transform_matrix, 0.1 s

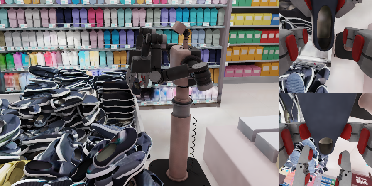R 377 19 430, 14 34 -93, -97 -12 -19, 40. L 362 87 450, 11 -46 -88, -99 -10 -7, 95. Camera 525 1774 1015, -10 -93 -34, -99 10 0
right matrix: 0.178 -0.974 0.138 0.377 -0.931 -0.121 0.343 0.019 -0.318 -0.190 -0.929 0.430; gripper: 0.040
left matrix: 0.051 -0.993 0.109 0.362 -0.883 -0.096 -0.459 0.087 0.466 -0.073 -0.882 0.450; gripper: 0.095

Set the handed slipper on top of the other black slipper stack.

right matrix: 0.143 -0.979 0.142 0.384 -0.934 -0.086 0.346 0.015 -0.327 -0.182 -0.927 0.424; gripper: 0.003
left matrix: 0.057 -0.992 0.111 0.360 -0.883 -0.102 -0.458 0.095 0.466 -0.072 -0.882 0.457; gripper: 0.096
